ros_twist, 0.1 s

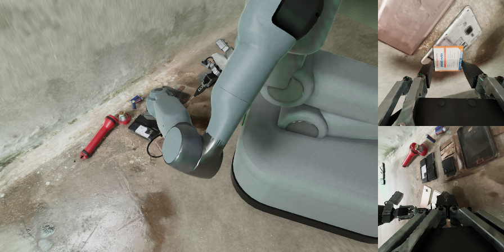R 267 -99 122, 55 44 -71, -22 -74 -63, 2. L 240 77 40, -22 -29 -93, 10 -96 28, 52. Camera 3 780 1019, 20 -61 -77, -95 -32 0

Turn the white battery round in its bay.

right_twist: {linear: {x: 0.115, y: -0.084, z: -0.041}, angular: {x: -0.16, y: -0.54, z: -0.01}}
right_gripper: {position: 0.000}
left_twist: {linear: {x: 0.004, y: -0.023, z: 0.006}, angular: {x: -0.41, y: -0.52, z: -1.54}}
left_gripper: {position: 0.012}
